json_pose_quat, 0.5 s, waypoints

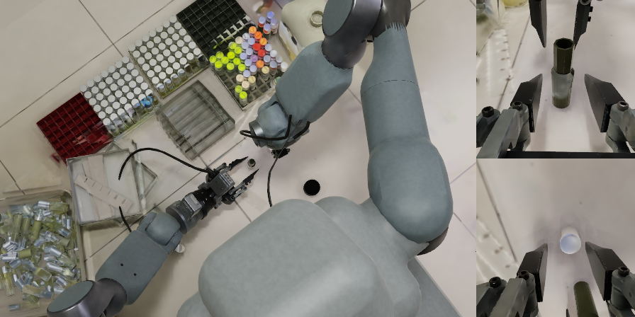R 269 -213 34, 1 0 -100, -99 17 -1, 36. L 261 -140 41, 5 -92 -40, -100 -6 0, 39. Camera 88 26 1659, 13 -9 -99, -60 -80 0
{"right": {"position": [0.269, -0.213, 0.034], "rotation": [0.003, -0.645, 0.764, -0.002], "gripper": 0.036}, "left": {"position": [0.261, -0.140, 0.041], "rotation": [0.378, 0.608, -0.572, 0.399], "gripper": 0.039}}

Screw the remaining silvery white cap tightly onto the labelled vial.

{"right": {"position": [0.266, -0.213, 0.022], "rotation": [-0.001, -0.644, 0.765, -0.001], "gripper": 0.035}, "left": {"position": [0.264, -0.149, 0.033], "rotation": [0.375, 0.610, -0.573, 0.398], "gripper": 0.035}}
